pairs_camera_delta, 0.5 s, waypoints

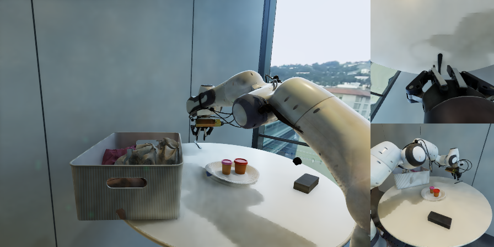R 95 93 1141, -6 86 51, -99 0 -11, 42. Camera 339, 3 -99 -16

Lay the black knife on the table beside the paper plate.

position x=-5 y=+54 z=+19 rotation rx=+0.6 ry=-3.2 rz=-0.5 grip=+1
